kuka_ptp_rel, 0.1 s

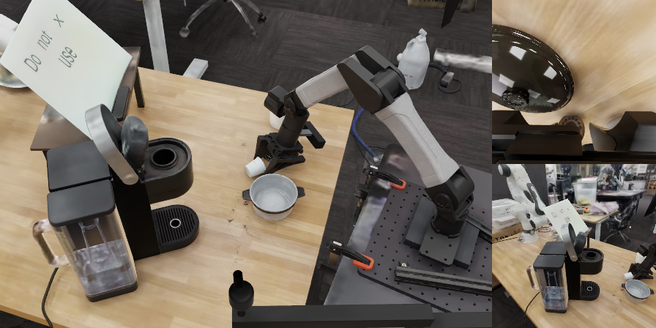R joints -16 145 96 -33 -19 111, 493 -49 24, 20 27 -94, -80 60 0, 61. Camera 79 785 1050, 33 -59 -74, -87 -48 0

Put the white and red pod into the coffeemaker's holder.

PTP_REL {A1 0.02, A2 0.02, A3 -0.10, A4 0.11, A5 0.06, A6 0.04}
